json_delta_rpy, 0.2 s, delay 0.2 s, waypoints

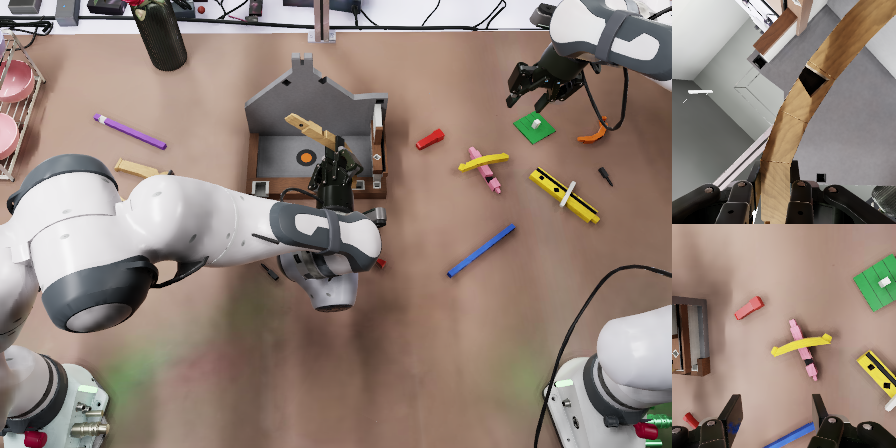R 528 -404 260, 0 25 -97, 2 -97 -25, 61. L 469 -18 200, 100 -1 0, 1 71 -71, 25. Camera -188 0 1147, 45 -2 -89, -1 -100 1

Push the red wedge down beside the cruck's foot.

{"right": {"position": {"x": 0.1, "y": 0.0, "z": 0.1}, "rotation": {"roll": -0.2, "pitch": -0.2, "yaw": 0.2}, "grip": 0.68}, "left": {"position": {"x": 1.2, "y": -1.0, "z": -1.6}, "rotation": {"roll": 0.1, "pitch": -0.1, "yaw": 0.2}, "grip": 0.00}}
